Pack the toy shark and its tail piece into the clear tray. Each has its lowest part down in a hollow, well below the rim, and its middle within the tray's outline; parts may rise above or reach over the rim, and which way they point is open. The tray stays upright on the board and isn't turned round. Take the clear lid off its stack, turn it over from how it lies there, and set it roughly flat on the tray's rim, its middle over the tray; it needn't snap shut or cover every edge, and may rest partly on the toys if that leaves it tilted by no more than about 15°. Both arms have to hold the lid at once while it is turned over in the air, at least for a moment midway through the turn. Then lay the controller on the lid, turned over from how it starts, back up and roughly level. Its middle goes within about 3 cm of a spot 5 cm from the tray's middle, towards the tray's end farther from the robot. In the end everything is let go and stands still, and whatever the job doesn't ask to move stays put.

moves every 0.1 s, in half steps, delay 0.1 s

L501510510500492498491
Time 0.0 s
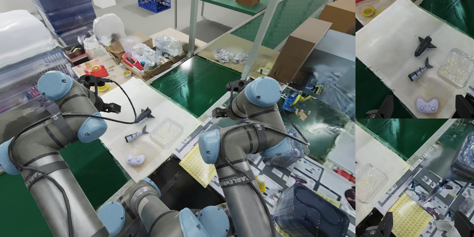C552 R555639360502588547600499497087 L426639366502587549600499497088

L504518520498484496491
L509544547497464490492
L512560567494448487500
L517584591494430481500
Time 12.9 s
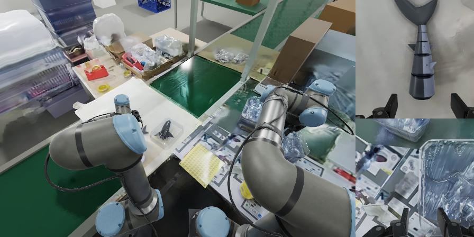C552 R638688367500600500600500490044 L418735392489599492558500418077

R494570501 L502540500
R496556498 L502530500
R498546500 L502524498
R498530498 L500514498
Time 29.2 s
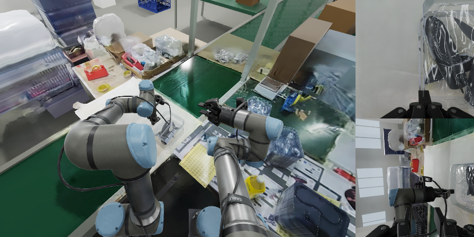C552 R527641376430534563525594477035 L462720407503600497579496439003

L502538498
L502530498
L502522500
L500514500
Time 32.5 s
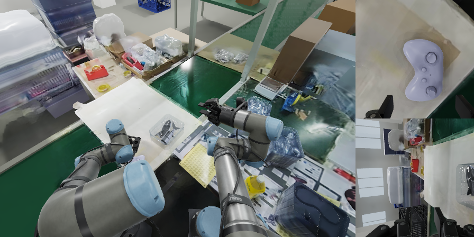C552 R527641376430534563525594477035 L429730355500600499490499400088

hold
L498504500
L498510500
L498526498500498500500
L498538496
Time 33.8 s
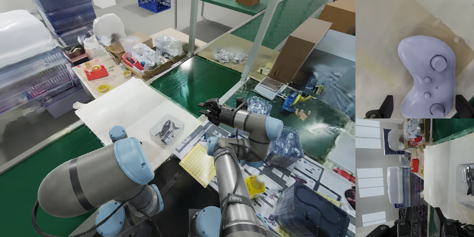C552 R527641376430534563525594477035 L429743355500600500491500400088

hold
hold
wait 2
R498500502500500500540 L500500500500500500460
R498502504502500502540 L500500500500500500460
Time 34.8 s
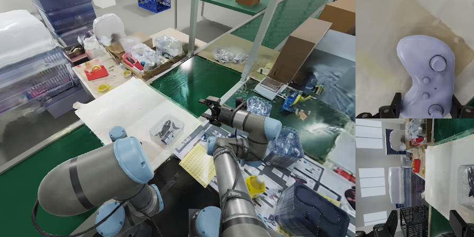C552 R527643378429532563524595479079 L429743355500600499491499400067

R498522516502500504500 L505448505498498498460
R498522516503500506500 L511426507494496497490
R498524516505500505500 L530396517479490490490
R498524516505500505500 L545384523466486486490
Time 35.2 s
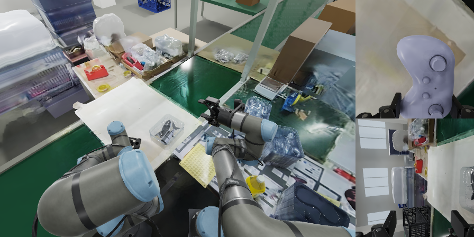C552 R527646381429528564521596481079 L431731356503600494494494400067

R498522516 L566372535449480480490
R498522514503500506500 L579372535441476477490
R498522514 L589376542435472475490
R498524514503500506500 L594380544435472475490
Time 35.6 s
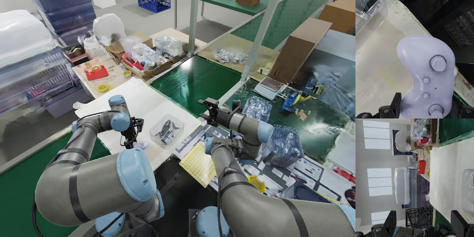C552 R526650384428525565518597484079 L444708362519590462505460408067

R498522516502500504500 L604392550434472473490
R498522516505500505500 L611398556434472473490
R498522516505498505500 L620412561434472473490
R498522516505498505500 L624420562434472473490
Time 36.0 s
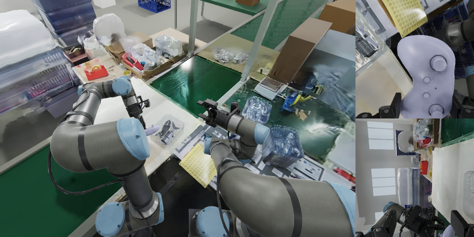C552 R526654387427520565515598487079 L466687373545559432509422438067

R498520516 L630428563434472473490
R498520516502500504500 L631430567435474475490
R498520516503500506500 L633432569435474475490
R498522516505500505500 L631434569435474475490
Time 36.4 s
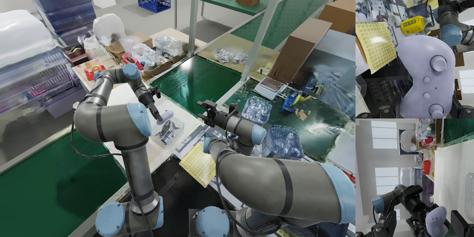C552 R526657390426517565513598488079 L487676384561525425503404471067

R498520514 L620440563441474477490
R498518514502500504500 L605448556447478478490
R499512510 L575464540464484484490
R499508508 L551476526475490489490
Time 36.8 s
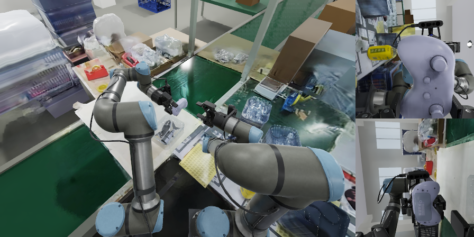C552 R525661392426514566510599490079 L506666394573490432491401505067

L523488511490496497490
L511496505
hold
hold
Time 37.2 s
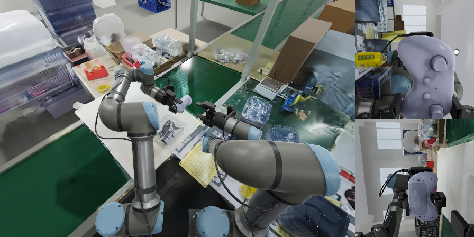C552 R525661393426514566510599490079 L509665396574486434490401509067

hold
R495502505
R491502509502500500500
R476504523
R467504532504500498500
R456506539
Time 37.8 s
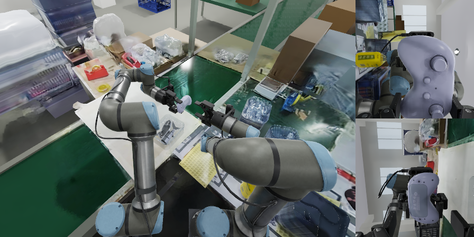C552 R522661396426514566511599491079 L509665395574486434490401509067

R456506541
R458506539
R462506535
R469506528
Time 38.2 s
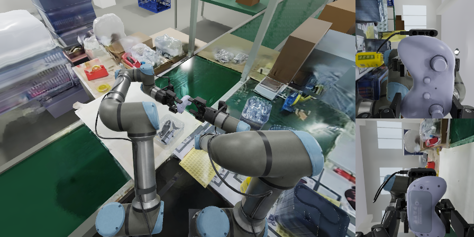C552 R514662403426514566511599492079 L509665395574486434490401509067

R474506523
R484504516
R487502512
R495502505
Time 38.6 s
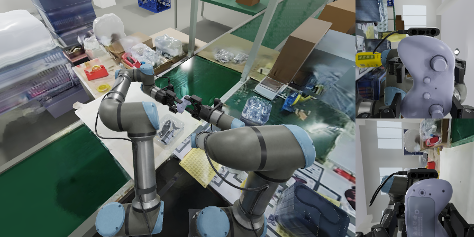C552 R510663406426514566511599492079 L509665395574486434490401509067

hold
hold
hold
R500500500500500500460
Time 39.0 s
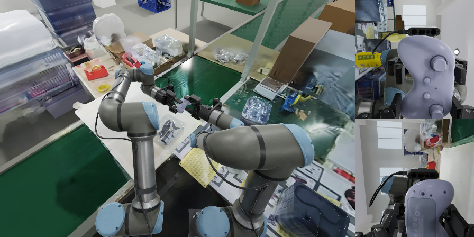C552 R510663407426514566511599492079 L509665395574486434490401509067

R500500500500500500460
R500500500502500500460
R498502502500500500460
R498498502502500500460
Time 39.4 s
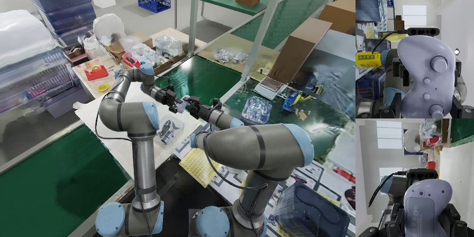C552 R510664407426514566511599492055 L509665396574486434490401509067

R498498500500500500460
R498498500500500500460
hold
L500500500500500500521
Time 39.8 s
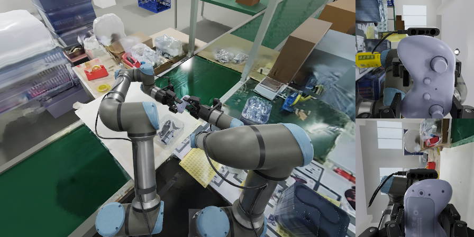C552 R510664407426514566511599492055 L509665396574486434490401509067

L500500500500500500521
R500498500 L500500500500500500521
L500500500500500500515
R504496498 L491500507
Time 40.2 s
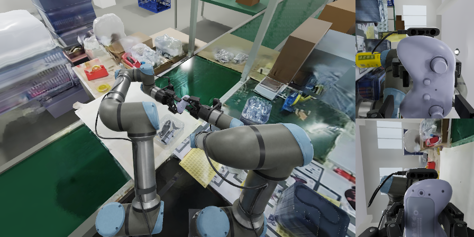C552 R510664407426514566511599492055 L509665396574486434490401509087

R505496495 L484502514
R509502491496504498490 L459506529
R509508489490508497490 L442508537502500504500
R500522496473522497490 L410506537512500513500
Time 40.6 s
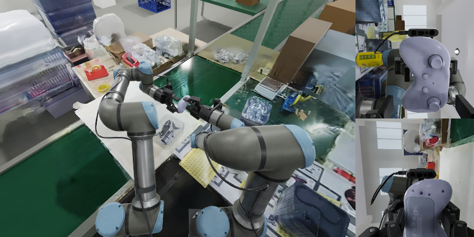C552 R511664405428516567512599489055 L503665400574487434490401509087

R486532504461534496490 L393504529521500524500
R470548516445548494490 L372498509532500537500
R460554521439554493490 L366488493539500544500
R455560525433556492490 L361484480544500549500
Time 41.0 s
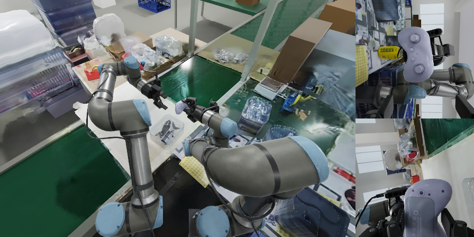C552 R507672408448540575508590457055 L482666402574514434510401491087

R454560523433558492490 L359484478546500551500
R458558523433558492490 L359486478546500551500
R460558521433558494490 L359484478546498551500
R466560518433558494490 L373486479542498546500
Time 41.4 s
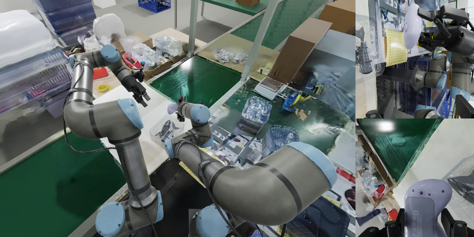C552 R499683412477573564489563423055 L457664399563554444540416464087

R468564516433558494490 L385486479537498542500
R473570511433558492490 L418490487526500529500
R477574509433558492490 L443492491516500520500
R484572504439554493490 L475496497507500509500
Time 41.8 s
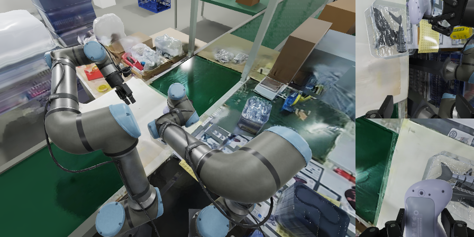C552 R494697414501596527457524413055 L440661396549576456556434450087

R490566501445548494490 L490498497
R496548500461534496490
R498534500473522497490
R500516500488510499490
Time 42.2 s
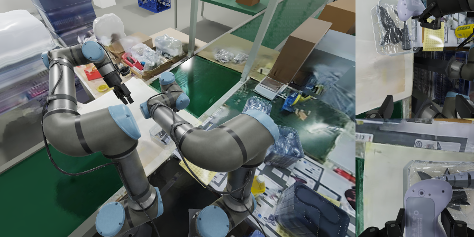C552 R493704414506600504441507420055 L439661396548576457557435449087

R500508500494504499490
hold
hold
hold
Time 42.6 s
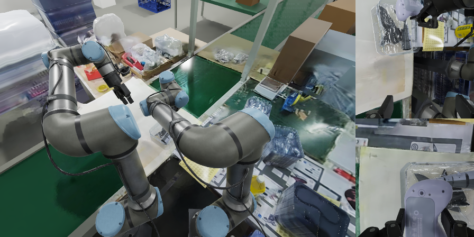C552 R493705414507600501439505421055 L439661396548576457557435449087

hold
R500506502
R502510500
R504522500
R506534497
R506542499
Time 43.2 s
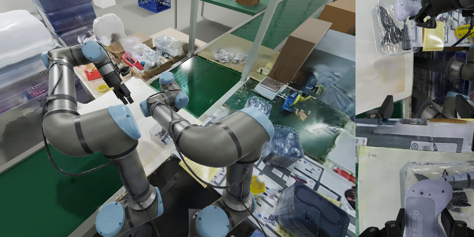C552 R493708414507600501439505421055 L439661396548576457557436449087

R506546499
R504542500
R502538498
R502528498
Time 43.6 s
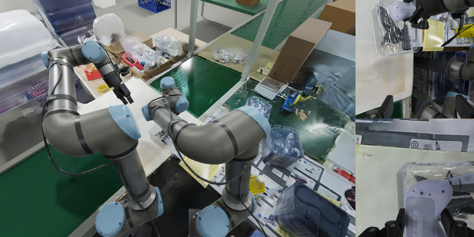C552 R493715414507600501439505421055 L439661396548576457557436449087

R502524498
R502516500
R502512500
R502508498
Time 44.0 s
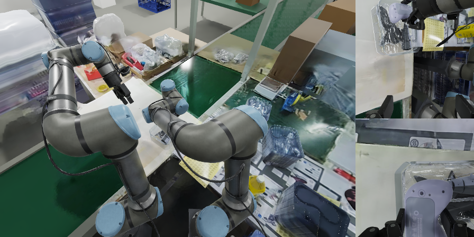C552 R493718414507600501439505421055 L439661396548576457557436449087

R502506496
R502504496
R502504496
R502504496
R502504498
R502504498
R502504498
R502504498500500500515
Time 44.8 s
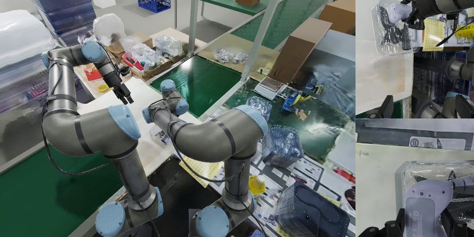C552 R493718414507600501439505421055 L439661396548576457557436449087

R502504498500500500515
R502504498500500500515
R502500498500500500511
R502492498
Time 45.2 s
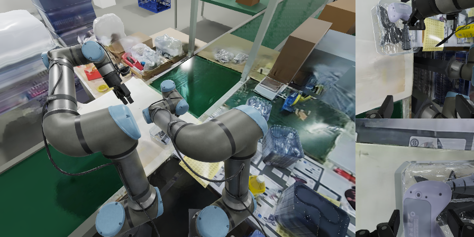C552 R493719414507600501439505421070 L439661396548576457557436449087

R502484498
R500458498
R498438498
R493406489
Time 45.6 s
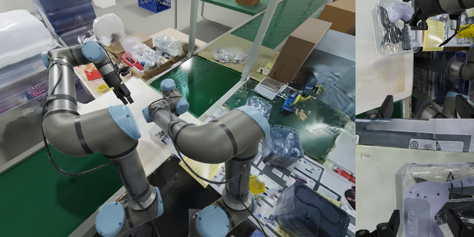C552 R494711413507600501439505421070 L439661396548576457557436449087

R490390481
R487382473
R487388471
R489416475
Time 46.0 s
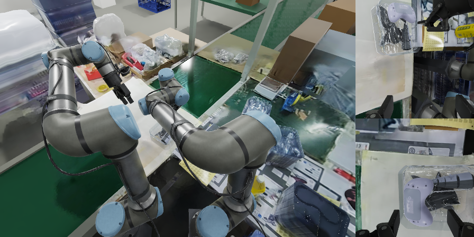C552 R492692409507600501439505421070 L439661396548576457557436449087

R492440481
R497472490
R498486496
R498496502
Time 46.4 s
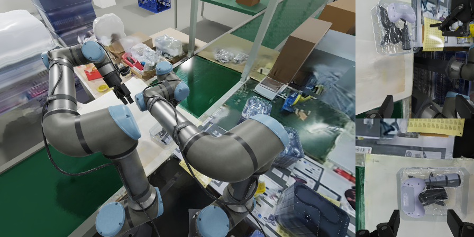C552 R491687407507600501439505421070 L439661396548576457557436449087

hold
hold
hold
hold
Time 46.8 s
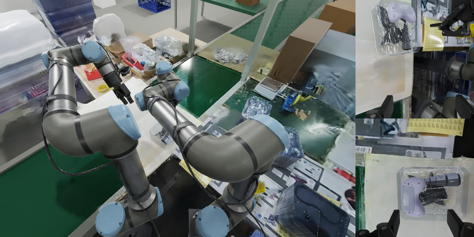C552 R491686407507600501439505421070 L439661396548576457557436449087

hold
hold
hold
hold
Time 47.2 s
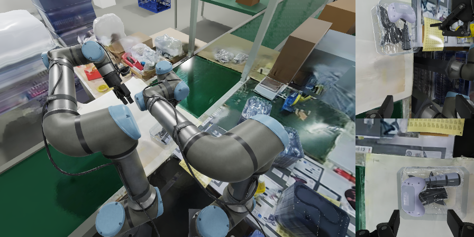C552 R491686407507600501439505421070 L439661396548576457557436449087

hold
hold
hold
hold
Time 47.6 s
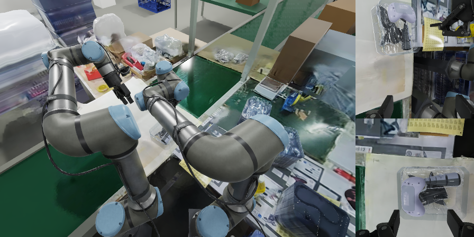C552 R491686407507600501439505421070 L439661396548576457557436449087

hold
hold
